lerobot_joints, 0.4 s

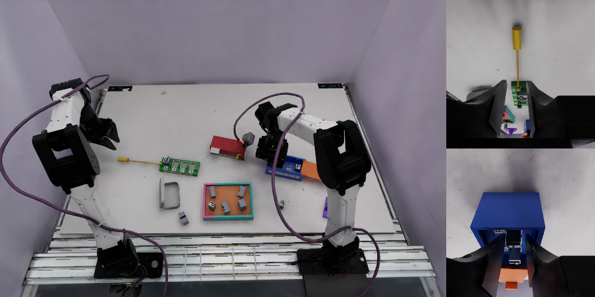R joints 23 115 84 -58 -1 -50, 336 -186 41, 1 2 -100, 96 -28 0, 28. L joints 19 121 109 -78 0 -61, 383 401 116, 1 0 -100, 98 -19 1, 30. Camera -172 7 881, 56 1 -83, -2 -100 -2
{"right_j1.pos": 23.5, "right_j2.pos": 115.0, "right_j3.pos": 83.5, "right_j4.pos": -57.7, "right_j5.pos": -1.2, "right_j6.pos": -50.4, "right_grip.pos": 33, "left_j1.pos": 18.9, "left_j2.pos": 120.8, "left_j3.pos": 109.3, "left_j4.pos": -78.0, "left_j5.pos": 0.0, "left_j6.pos": -60.5, "left_grip.pos": 36}

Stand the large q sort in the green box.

{"right_j1.pos": 23.6, "right_j2.pos": 114.0, "right_j3.pos": 85.0, "right_j4.pos": -60.9, "right_j5.pos": -0.6, "right_j6.pos": -50.3, "right_grip.pos": 33, "left_j1.pos": 18.9, "left_j2.pos": 120.8, "left_j3.pos": 109.3, "left_j4.pos": -78.0, "left_j5.pos": 0.0, "left_j6.pos": -60.5, "left_grip.pos": 36}
